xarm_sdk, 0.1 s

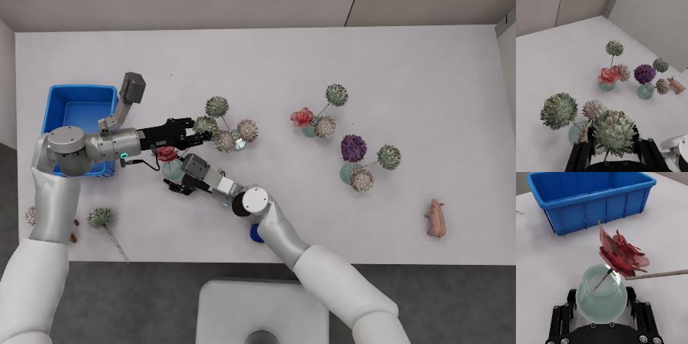R 535 190 21, 44 83 -34, 88 -47 0, 60. L 584 94 178, 28 -89 -35, -77 -43 47, 40. Camera 295 -15 895, 25 -1 -97, -4 -100 0
right.set_servo_cartesian([535.2, 189.8, 21.3, -179.9, -69.9, 62.2])
right.set_gripper_position(701)
left.set_servo_cartesian([583.8, 94.2, 178.2, 126.9, -53.9, -14.0])
left.set_gripper_position(473)

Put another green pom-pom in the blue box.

right.set_servo_cartesian([535.2, 190.0, 21.4, -179.9, -69.9, 62.3])
right.set_gripper_position(850)
left.set_servo_cartesian([600.0, 99.7, 194.7, 127.1, -53.9, -14.0])
left.set_gripper_position(216)
